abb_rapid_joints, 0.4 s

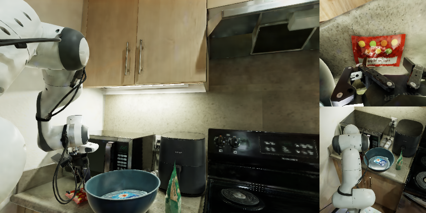R joints 29 33 3 -109 -16 147 64, 568 334 47, 16 -4 -99, 32 95 1, 87. Camera -25 -293 387, 93 37 8, 37 -93 4
MoveAbsJ [28.8,32.8,3.2,-108.8,-15.5,147.2,63.9], vmax, fine, tool0;
g_MoveTo 86.8;

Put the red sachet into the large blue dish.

MoveAbsJ [27.4,30.0,4.0,-111.9,-14.8,146.7,61.7], vmax, fine, tool0;
g_MoveTo 86.3;
